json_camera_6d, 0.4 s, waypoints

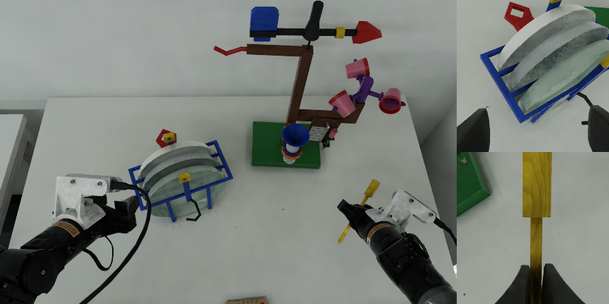R 270 127 841, 1 -18 98, 82 57 10, 6. L -197 88 721, 30 -29 91, 95 5 -30, 58. Camera 912, 0 -50 -87
{"right": {"position": [0.270, 0.127, 0.841], "rotation": [0.575, -0.804, -0.150, 0.818, 0.567, 0.097], "gripper": 0.006}, "left": {"position": [-0.197, 0.088, 0.721], "rotation": [-0.042, -0.954, -0.295, 0.954, 0.050, -0.296], "gripper": 0.058}}

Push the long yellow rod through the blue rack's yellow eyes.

{"right": {"position": [0.221, 0.094, 0.817], "rotation": [0.496, -0.831, -0.250, 0.848, 0.402, 0.347], "gripper": 0.000}, "left": {"position": [-0.147, 0.057, 0.724], "rotation": [-0.031, -0.983, -0.182, 0.896, 0.054, -0.442], "gripper": 0.043}}
